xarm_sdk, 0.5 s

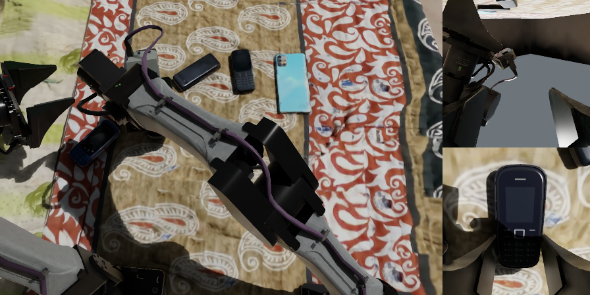R 345 189 18, 48 8 -88, 19 -98 1, 52. L 340 348 150, 54 -69 -49, 80 60 5, 77. Camera 57 -2 646, 35 6 -94, 8 -100 -4
right.set_servo_cartesian([345.1, 189.2, 17.7, 179.0, -28.9, 11.2])
right.set_gripper_position(505)
left.set_servo_cartesian([340.4, 347.7, 150.3, 174.7, 60.6, 122.1])
left.set_gripper_position(753)

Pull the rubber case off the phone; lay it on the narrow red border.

right.set_servo_cartesian([334.5, 175.4, 69.2, 180.0, -27.3, 9.3])
right.set_gripper_position(104)
left.set_servo_cartesian([346.5, 321.5, 180.6, 174.6, 60.2, 117.0])
left.set_gripper_position(763)
